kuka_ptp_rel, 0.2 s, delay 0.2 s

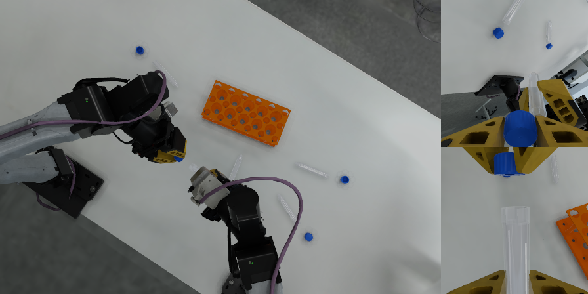R joints 46 68 44 -17 -21 -28, 195 -24 169, 23 76 -61, 97 -18 14, 13. L joints -31 79 64 -50 42 -84, 203 58 199, -8 -74 -67, 71 -51 49, 20. Camera 211 -50 971, 8 5 -100, 55 -84 0

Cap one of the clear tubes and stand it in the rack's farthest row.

R: GRIP(0.0)
L: PTP_REL {A1 -0.03, A2 -0.19, A3 0.12, A4 0.08, A5 -0.04, A6 0.17}
L: GRIP(7.6)
